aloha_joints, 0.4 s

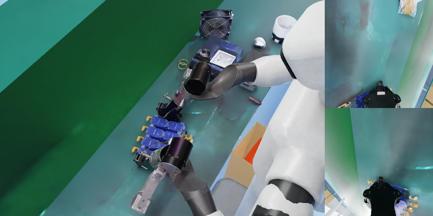R joints 24 25 -47 -100 128 -34 -71, 429 -56 10, 36 22 -90, -90 -18 -41, 0. L joints 1 16 31 -113 -100 -46 73, 392 124 11, 51 -2 -86, 84 22 49, 0. Camera 55 505 1040, 32 -48 -82, -84 -55 -1
[0.013, 0.274, 0.533, -1.976, -1.742, -0.803, 1.274, 0.00, 0.421, 0.432, -0.814, -1.739, 2.240, -0.586, -1.235, 0.00]

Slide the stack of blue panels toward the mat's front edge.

[0.071, 0.317, 0.534, -2.038, -1.807, -0.726, 1.251, 0.00, 0.346, 0.441, -0.839, -1.849, 2.200, -0.707, -1.252, 0.00]
